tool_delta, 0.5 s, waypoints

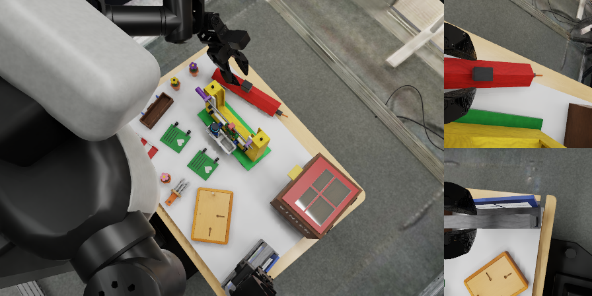R 78 957 -92, 7 99 10, -73 -2 68, 21. L 66 1049 512, 48 82 -32, -56 0 -83, 41. Camera 1142, 0 97 25, 100 0 0

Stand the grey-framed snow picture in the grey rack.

R501500505500500500479 L500500500500500500501
